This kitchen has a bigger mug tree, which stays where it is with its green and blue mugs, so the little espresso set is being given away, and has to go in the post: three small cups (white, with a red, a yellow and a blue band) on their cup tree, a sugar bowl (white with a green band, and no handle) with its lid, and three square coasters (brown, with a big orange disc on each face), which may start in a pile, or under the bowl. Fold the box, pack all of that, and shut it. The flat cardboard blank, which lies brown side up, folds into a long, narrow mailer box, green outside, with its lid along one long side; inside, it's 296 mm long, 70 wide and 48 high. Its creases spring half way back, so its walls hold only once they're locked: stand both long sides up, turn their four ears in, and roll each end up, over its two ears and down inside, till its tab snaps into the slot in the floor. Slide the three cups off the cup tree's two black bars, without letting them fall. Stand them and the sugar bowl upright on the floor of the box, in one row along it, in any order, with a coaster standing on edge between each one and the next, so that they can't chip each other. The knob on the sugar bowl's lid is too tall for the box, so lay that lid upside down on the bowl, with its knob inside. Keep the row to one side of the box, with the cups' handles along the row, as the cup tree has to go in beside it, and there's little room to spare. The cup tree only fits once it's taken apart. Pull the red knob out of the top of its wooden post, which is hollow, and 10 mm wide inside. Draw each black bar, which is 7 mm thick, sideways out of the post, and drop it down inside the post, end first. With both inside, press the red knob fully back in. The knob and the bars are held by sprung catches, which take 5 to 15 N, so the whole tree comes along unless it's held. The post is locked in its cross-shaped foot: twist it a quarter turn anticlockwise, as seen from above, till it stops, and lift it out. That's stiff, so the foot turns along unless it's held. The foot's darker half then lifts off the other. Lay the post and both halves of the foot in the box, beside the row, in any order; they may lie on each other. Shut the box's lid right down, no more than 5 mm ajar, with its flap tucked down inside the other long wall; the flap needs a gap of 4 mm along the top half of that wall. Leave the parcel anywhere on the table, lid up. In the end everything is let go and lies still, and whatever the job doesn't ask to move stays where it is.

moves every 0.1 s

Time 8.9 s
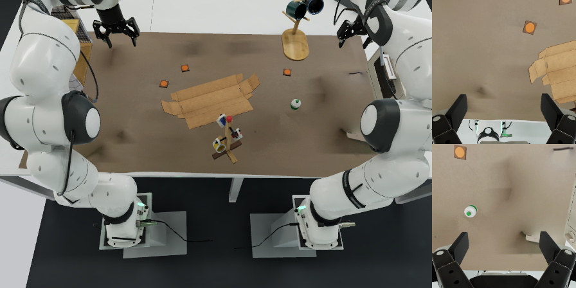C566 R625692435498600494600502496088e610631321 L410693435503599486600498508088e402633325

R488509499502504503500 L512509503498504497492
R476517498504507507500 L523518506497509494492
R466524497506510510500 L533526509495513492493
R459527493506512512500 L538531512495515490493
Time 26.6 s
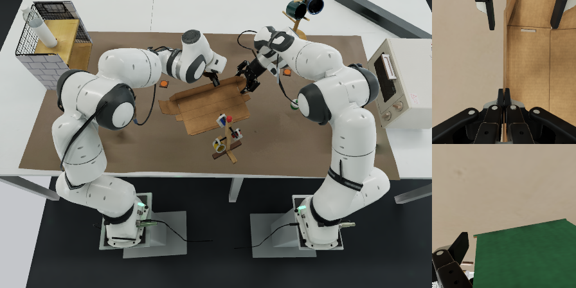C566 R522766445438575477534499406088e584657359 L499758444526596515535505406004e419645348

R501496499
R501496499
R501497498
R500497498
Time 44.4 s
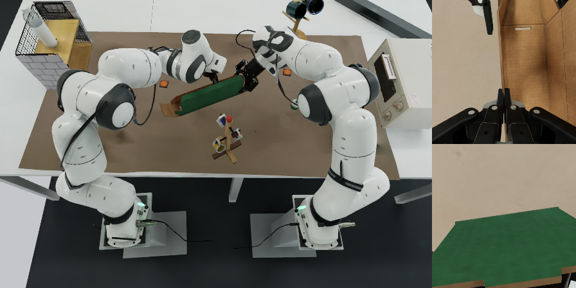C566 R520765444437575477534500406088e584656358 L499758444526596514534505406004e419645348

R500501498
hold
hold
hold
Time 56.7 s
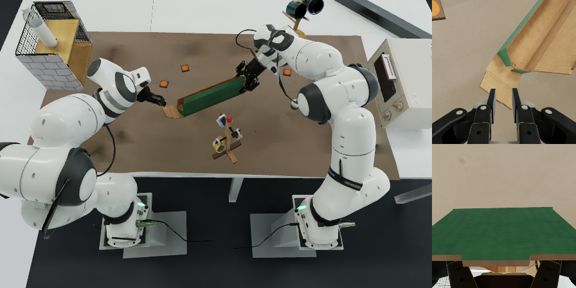C566 R522765444438574473540500408073e584657360 L440745407545588516584465457023e407630292

R499504501 L480508484487474492495
R499504501 L482510485487474492500
R499504501 L483514485486474491500
R499504501 L485516486486475491500
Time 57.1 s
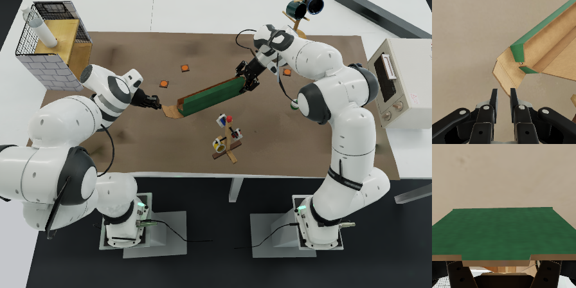C566 R522765444438574473540500408073e584657360 L435749404549586517587453487018e407631292

R499504501 L485518487485475491500
R499504501 L486520488485475491500
R499504501 L489516491488482494500
R499504501 L490516492488484494500
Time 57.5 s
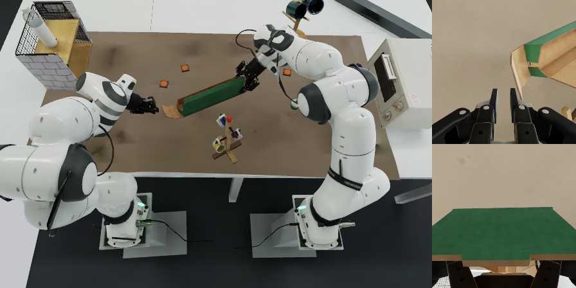C566 R522765444438574473540500408073e584657360 L432752402552584518584447508018e407630293

R499504501 L491515493489484494500
R499504501 L491515493489484494500
R499504501 L493513493491488496500
R499504501 L493512494491489496500
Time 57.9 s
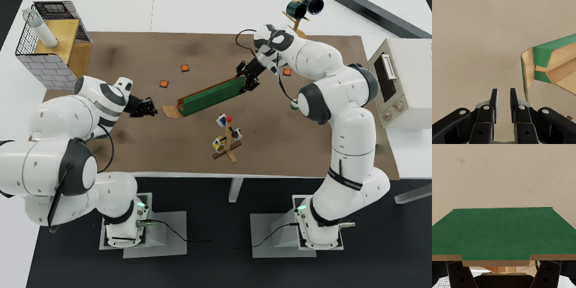C566 R522765444438574473540500408073e584657360 L430755401554583518579444523018e407630296

R499504501 L493512494491489496500
R499504501 L493512494491488496500
R499504501 L492513493491488496500
R499504501 L493512494492489496500
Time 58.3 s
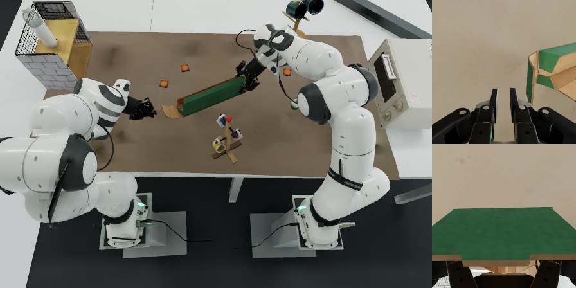C566 R522765444438574473540500408073e584657360 L429758401555582518575443534018e406630298

R499504501 L494510494493492497500
R499504501 L495507495495494498500
R499504501 L497505495496496499500
R499504501 L497504496496497499500
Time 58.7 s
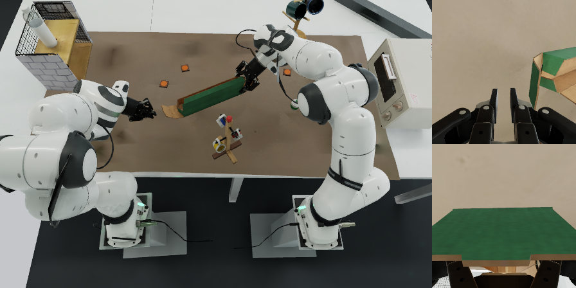C566 R522765444438574473540500408073e584657360 L428759400555581518573443538018e406630299

R499504501 L497504496497497499500
R499504501 L498504496497498499500
R499504501 L498503496
R499504501 L499502498
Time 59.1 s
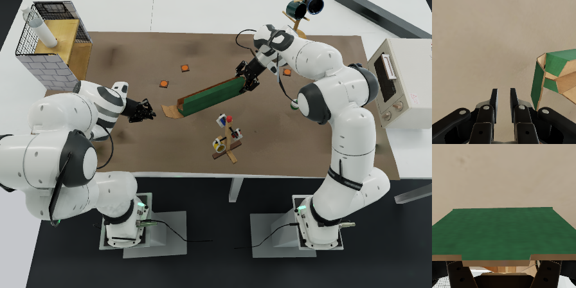C566 R522765444438574473540500408073e584657360 L428760400556581517571443541018e406630299

R499504501
R499504501
R499504501
R499504501
R499504501 L506507502
R499504501 L511515505
R499504501 L518518508
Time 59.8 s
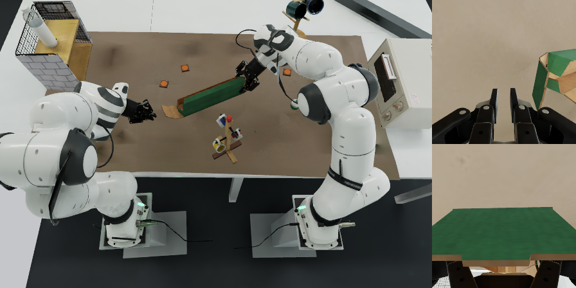C566 R522765444438574473540500408073e584657360 L429761399556581516570443542018e406630301

R499504501 L524519513
R499504501 L528513518502501502500
R499504501 L530508522503501502500
R499504501 L529501523503501502500
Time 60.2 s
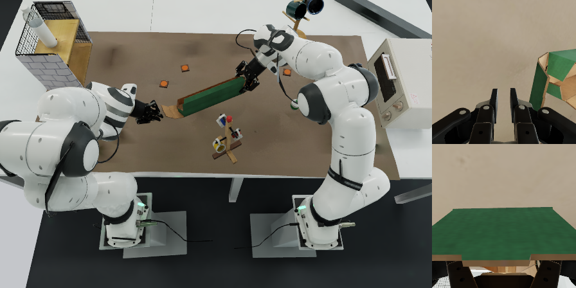C566 R522765444438574473540500408073e584657360 L436765401556581515571443543018e406630307

R499504501 L526497522503501501500
R499504501 L523493520
R499504501 L522490518
R499504501 L521488517502499501510
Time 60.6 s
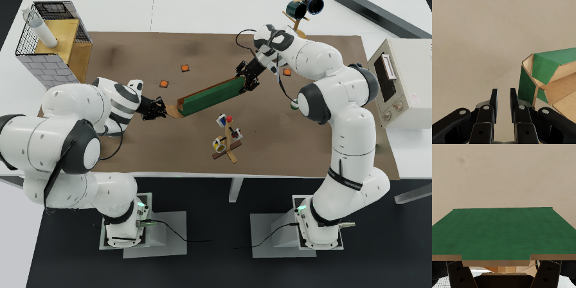C566 R522765444438574473540500408073e584657360 L442763405557581515571443541018e407630309

R499504501 L522487516502499502510
R499504501 L523488516502499502519
R499504501 L523489515502499502510
R499504501 L524491515502499502514
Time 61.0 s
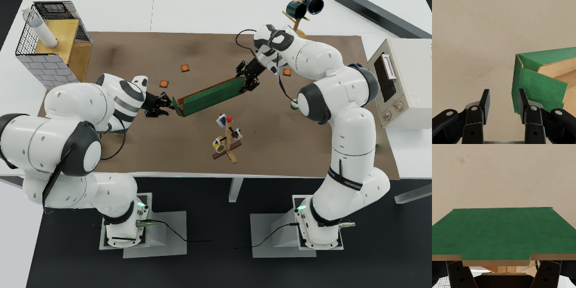C566 R522765444438574473540500408073e584657360 L447760407557581516570443542038e407630309

R499504501 L525492516502500502505
R499504501 L526494516500500504507
R499504501 L526497517499501505500
R499504501500501499509 L525499517498501509500
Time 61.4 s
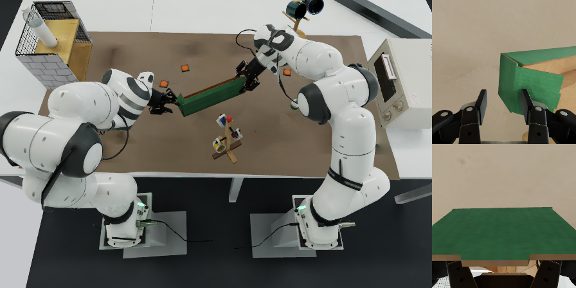C566 R522765444438574473540500408074e584657360 L452758410554583515572445543045e408630309

R498504500500501499508 L526500518497502511500
R498504500500501499508 L528501518495502515500
R497501500 L528501519493503517500
R496496501 L522501517496502513500
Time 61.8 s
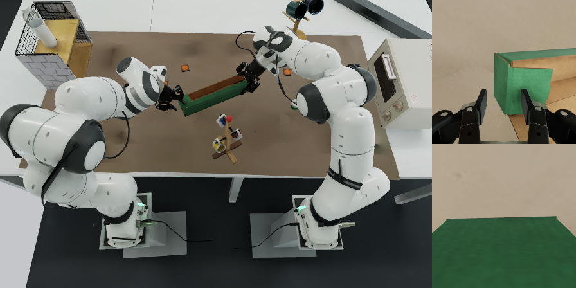C566 R522768444439574473540499408082e584658361 L458757412541591508580460545045e409631313

R497493500 L516501515499501507500
R497493500 L509503510
R498493499 L504503507
R499494499 L502506506498502508492
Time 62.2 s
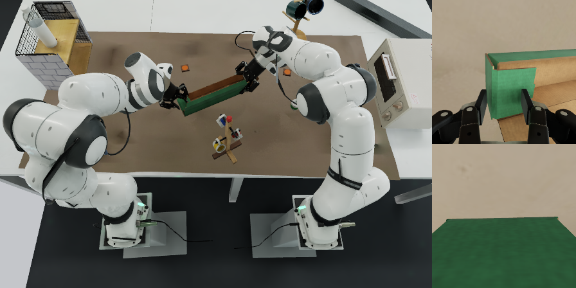C566 R521767445439575473540500408082e584658361 L461758413539592506581463545045e410631316

R500495498 L501509506495503516492
R501495498 L501512506491502520484
R501496498 L501515504489502520491
R501497498 L499518503490502517488
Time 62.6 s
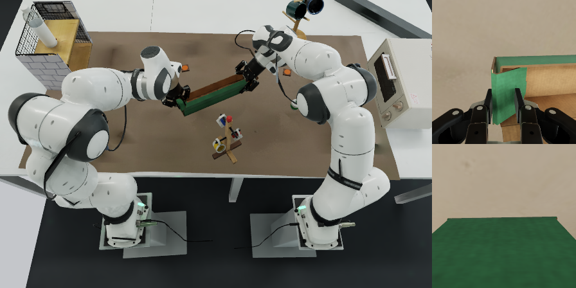C566 R521766445439574474540500408082e584658361 L459760413517599498588485545029e410632322

R501498497 L497520502491502514500
R502500497 L497519501493502510500
R502501497 L498517500494502508500
R503501497 L500513499496502505500
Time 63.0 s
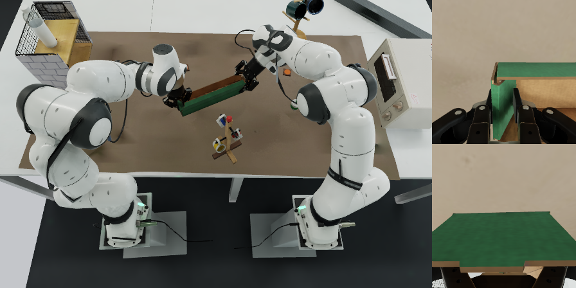C566 R521766445439574474539500408082e584658360 L457765414506600492590498544025e410634329

R502501497 L502511499497501502500
R502501498 L503509499
R502500499 L503508499
L503508500
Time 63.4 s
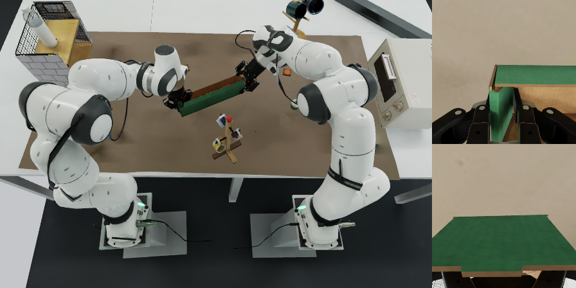C566 R521766444439574473539499408082e584658360 L457768413505599490590500544025e410635331

L503508501
L503509502
L503509502
L503508503501501501475
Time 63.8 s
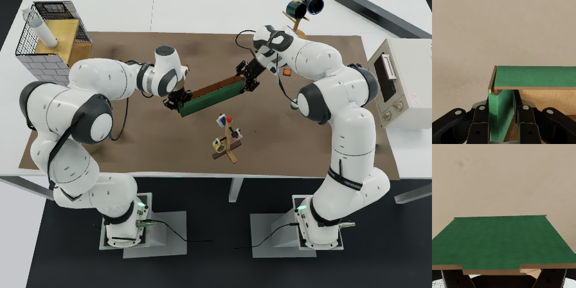C566 R522766444439574474539499408082e584657360 L457768413505599490590500544024e410635332

L503508503501501501476
L503508502501501501477
L504509501500501500491
L504509501500501500491
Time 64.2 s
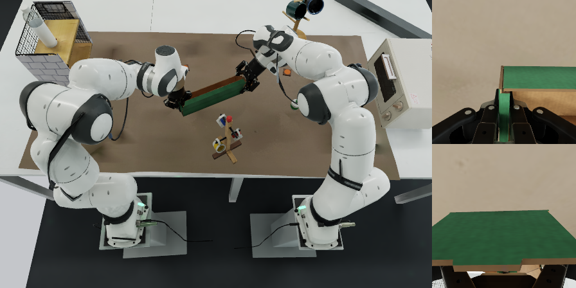C566 R521766444439575474539500408082e584657360 L456768413505599490590500544009e410635332

L504509501500501500491
L504509501
L504509501
L504509501
L504509501
L504509501
L504509501
L504509501
L504509501
L504509501
L504509501
L504509501
L504509501
L504509501
L504509501
R505499503502498495506 L503506501499500502491
R510497507505496489506 L502504501499500504491
R515495510507496484506 L501501501498500505491
R516491513508499481500 L500499500497500506491
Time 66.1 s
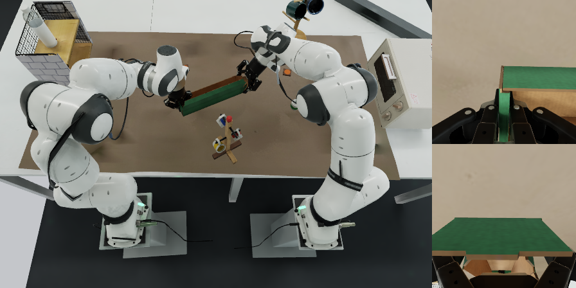C566 R526767445448582475544500410088e583656359 L456768413502599490590503544009e410635332

R517489514509501479500 L501499500497500505491
R518490514509502479500 L501500499497500504491
R513492509506503485500 L502502499498500503491
R507496504503504492500 L502503498498500502491
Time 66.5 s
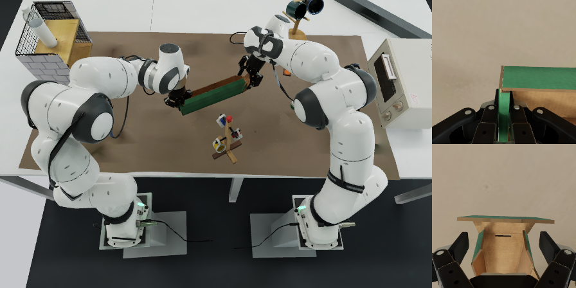C566 R530764449464592482546501411088e580654355 L456767414500599489590505544009e410636333

R504499501500504496500 L502504498
R505501500499504498500 L502504498
R504500499499503498500 L501504498
R503500499499503498500 L501503498
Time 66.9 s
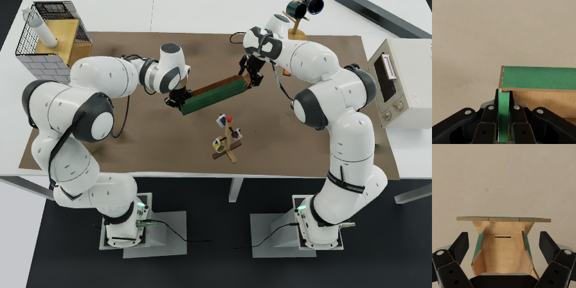C566 R531764449466593483544500410088e580654354 L456767414499599488589506544009e410636333

R502498499499503499485 L500503498
R501495500499502500485 L499503498
R501493500500501500469 L499503497
R502492500500501500482 L499503497
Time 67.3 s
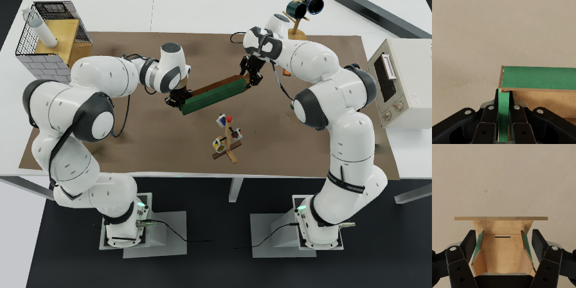C566 R531763450467593484543500410065e580653354 L457767414499599488589506544010e410636334

R502491499500500500472 L499503497
R501492499500500500485 L499503497
R500494498499500500479 L499503497
R499495497499500500489 L499503497
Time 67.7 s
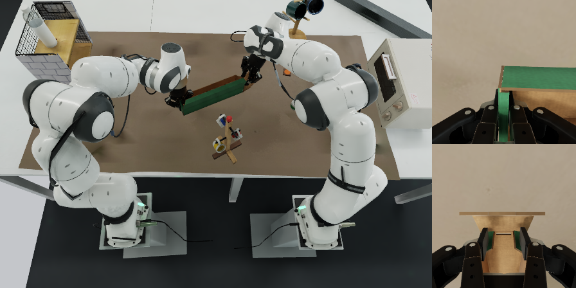C566 R531762450467593485543500410040e580653354 L457767414499599488589506544010e410636334

R497496496499500500488 L499503497
R495496495499500501495 L499503497
R493497493499500501494 L499503498
R491497492 L499503498
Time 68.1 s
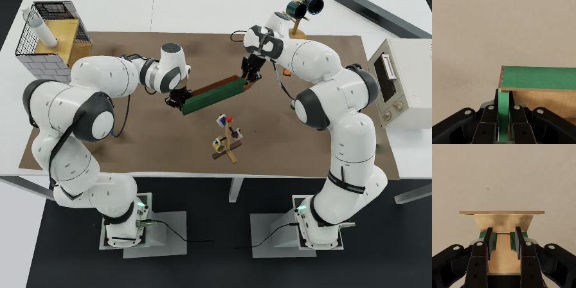C566 R531762450467593485543500409030e580653353 L457768414499599488589506544010e410636334

R489497491 L499503498
R487497491 L499502497
R491485494 L499502497
R495474496 L499502497
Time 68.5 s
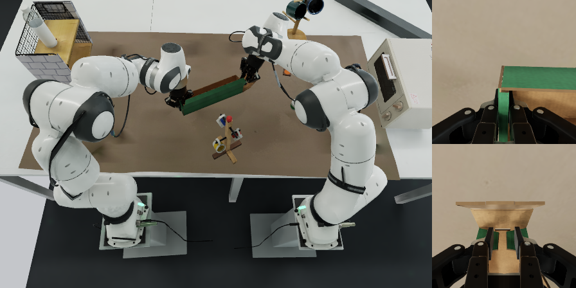C566 R530761449467593485542500409030e580652353 L457768414499599488589506544010e410636334

R501467499500495502500 L499502497
R505465500501491503500 L499502497
R510469502502484505500 L499502497
R514475506504478507500 L499502497
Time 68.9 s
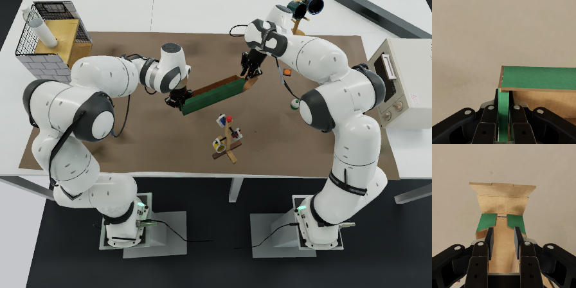C566 R530753449466593485547502412030e582649350 L457768414499599488589506544010e410636334

R517480510505474509495 L499502497
R517483511505472510495 L499502497
R516486512505471510493 L499502497
R514487513506471510500 L499502497
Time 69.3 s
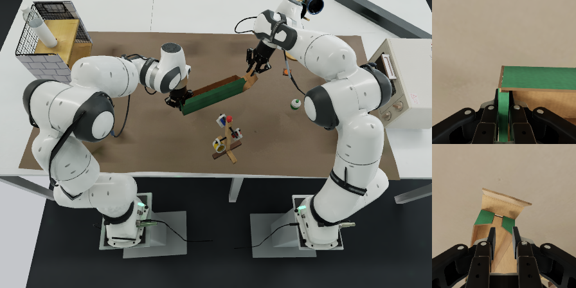C566 R538747451463591481569513428024e586649352 L457768414499599488589506544010e410636334

R514491514506471511500 L499502497
R514496516506471511500 L499502498
R514501517507471511500 L499502498
R514506518507471511500 L499502498
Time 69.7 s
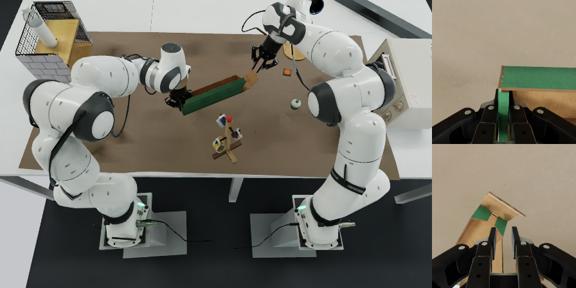C566 R544744453460589479583525450023e589650354 L457768414499599488589507544010e410636334

R512510517507471511500 L499502498
R511513516507472512500 L499502498
R509516515507472512495 L499502498
R508519514507472513495 L499502498
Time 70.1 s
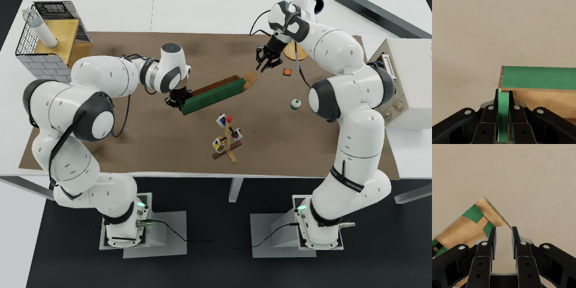C566 R548748456459588475590536476020e591653359 L457768414499599488589507544010e410636334

R506520514508472514494 L499502498
R506521514508472514500 L499502498
R505520513507474514500 L499502498
R504517512506477513500 L499502498
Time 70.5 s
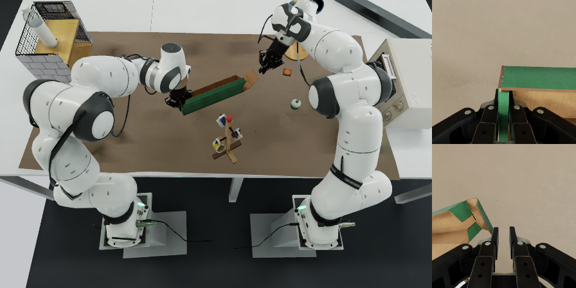C566 R552754457457586472589545502017e593658363 L457768414499599488589507544010e410636334

R502514511505480512500 L499502498
R499509510504486510500 L499502498
R498506509503488509500 L499502498
R498506508503488509500 L499502498
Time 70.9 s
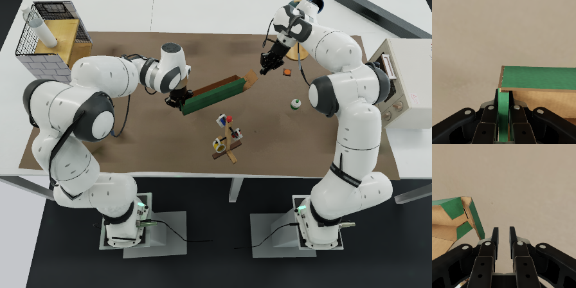C566 R553757459456585471586550514017e595660366 L457768414499599488589507544010e410636334

R499506508503488509500 L499502498
R500508508503488509500 L499502498
R501509508503488509500 L499502498
R499507508502490508500 L499502498
